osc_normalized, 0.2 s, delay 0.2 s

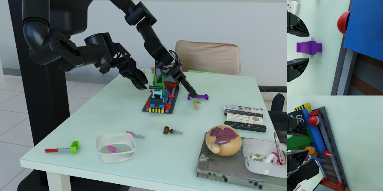R 302 77 116, 48 44 -76, -7 88 47, 30. L 527 244 34, 62 22 -76, -33 94 0, 49. Camera 648 -1114 556, -26 89 -37, 96 28 0

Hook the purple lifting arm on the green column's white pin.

[0.000, 0.000, 0.000, 0.000, 0.000, 0.000, 0.41, 0.024, 0.008, -0.024, 0.000, 0.000, 0.000, 0.07]
